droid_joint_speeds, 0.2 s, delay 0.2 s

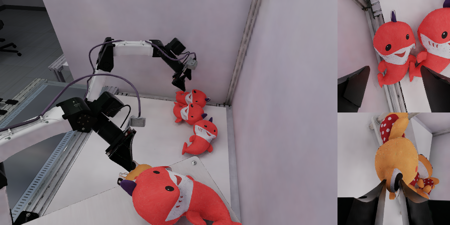R joints 48 111 111 -58 51 4, 384 -78 241, 79 -27 -54, 16 -77 62, 23. L joints 26 120 112 -39 24 35, 510 497 169, 73 -9 -67, -26 -95 -15, 90. Camera 561 -398 807, -12 71 -69, 99 17 0

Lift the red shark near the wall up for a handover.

[-0.31, 0.24, -0.54, 1.42, 0.18, -0.46, 1.00, 0.00, -0.01, -0.07, 0.08, 0.00, 0.00, 0.00]
